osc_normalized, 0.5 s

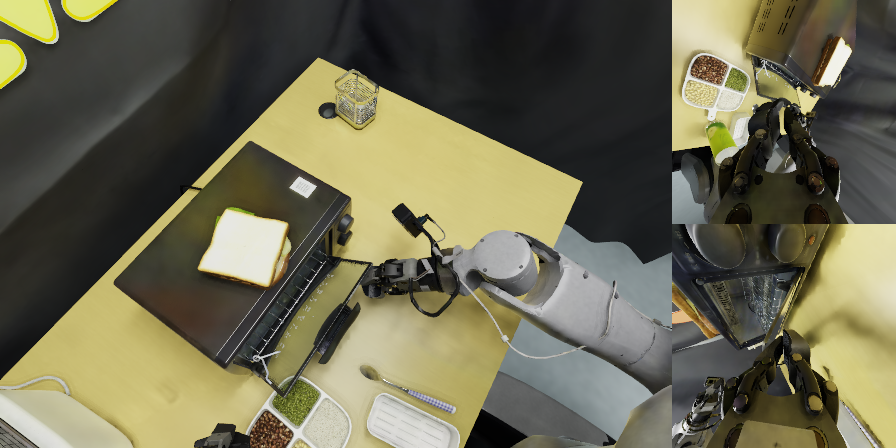R 397 -123 114, 74 41 -53, -47 -25 -85, 0. L 414 170 286, 43 -51 -75, 48 -57 67, 0. Camera 327 67 765, 25 -36 -90, -83 -56 0

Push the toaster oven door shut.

[0.330, -0.002, 0.180, -0.027, 0.058, -0.202, 1.00, 0.000, 0.000, 0.000, 0.000, 0.000, 0.000, 1.00]
